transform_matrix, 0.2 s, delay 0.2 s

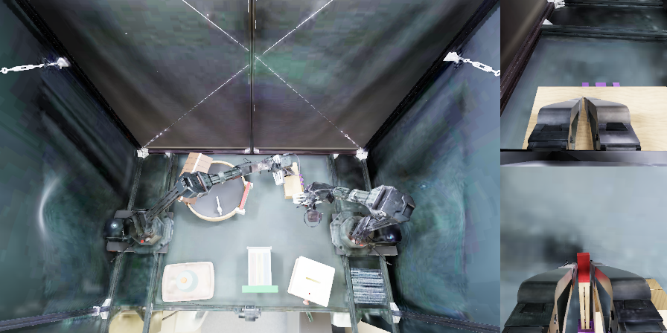R 146 -260 29, 1 0 -100, -6 100 0, 11. L 290 -202 61, 10 -83 -55, -99 -11 -1, 0. Camera -221 -1 1245, 42 1 -91, 1 -100 0
right matrix: -0.998 -0.061 0.011 0.146 -0.061 0.998 0.003 -0.260 -0.011 0.002 -1.000 0.029; gripper: 0.011
left matrix: 0.053 -0.994 0.100 0.290 -0.552 -0.112 -0.826 -0.202 0.832 -0.011 -0.554 0.061; gripper: 0.000

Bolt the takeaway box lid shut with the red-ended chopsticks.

right matrix: -0.998 -0.068 0.010 0.158 -0.068 0.998 -0.001 -0.259 -0.010 -0.002 -1.000 0.030; gripper: 0.000
left matrix: 0.058 -0.994 0.090 0.288 -0.565 -0.107 -0.818 -0.201 0.823 -0.003 -0.568 0.054
